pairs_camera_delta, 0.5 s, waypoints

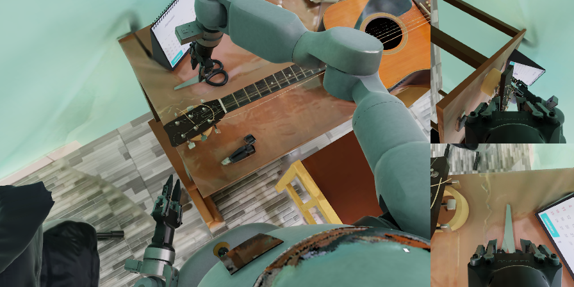R -55 -209 1180, -19 37 91, -43 -86 26, 44. L -109 99 1033, 13 -88 45, -47 -45 -76, 31. Camera 1111, 0 -29 -96

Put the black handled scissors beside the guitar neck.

R: position x=-7 y=+12 z=+31 rotation rx=+0.1 ry=+0.2 rz=+0.8 grip=-1 | L: grip=+1
